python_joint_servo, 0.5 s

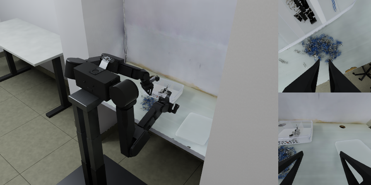R joints 1 5 -2 -113 -5 0 43, 443 -231 120, 93 0 -36, 0 -100 1, 99. L joints 70 -15 -90 91 87 50 -62, 463 -16 101, 14 -19 -97, -42 -90 12, 24. Camera -818 -1002 1214, 63 53 -56, 65 -76 0
right.servo_j([0.026, 0.092, -0.033, -1.979, -0.088, -0.004, 0.751])
right.gripper.move(0.099)
left.servo_j([1.221, -0.257, -1.574, 1.582, 1.519, 0.873, -1.079])
left.gripper.move(0.024)

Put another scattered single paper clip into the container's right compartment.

left.servo_j([1.242, -0.383, -1.721, 1.806, 1.464, 0.819, -1.135])
left.gripper.move(0.026)
